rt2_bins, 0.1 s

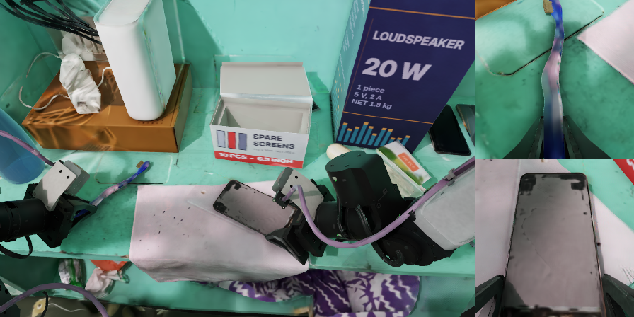R 205 -76 17, 37 65 -66, 87 -49 0, 77. L 232 287 17, 57 -44 -70, -61 -79 0, 15. Camera -76 3 532, 64 0 -77, 0 -100 0

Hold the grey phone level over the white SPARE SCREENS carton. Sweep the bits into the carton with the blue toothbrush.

0 128 128 128 128 128 128 151 128 128 128 128 128 128 255
